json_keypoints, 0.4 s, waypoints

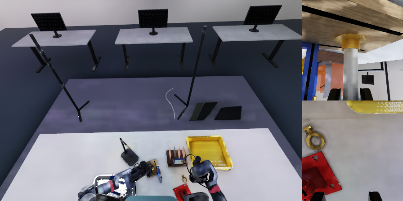R 230 -325 126, -2 -5 -100, 3 -100 5, 45. L 348 23 92, 54 -59 -60, 74 68 0, 18. Camera -84 -27 1337, 69 3 -73, 1 -100 -3
{"right": {"points": [232.5, -319.6, 246.0, 228.8, -292.5, 124.7, 230.6, -357.8, 127.7]}, "left": {"points": [283.1, 93.6, 163.6, 362.0, 35.4, 92.1, 334.4, 10.0, 92.1]}}

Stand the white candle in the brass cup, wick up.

{"left": {"points": [283.2, 93.8, 163.1, 367.7, 40.4, 91.7, 329.1, 5.2, 91.6]}}
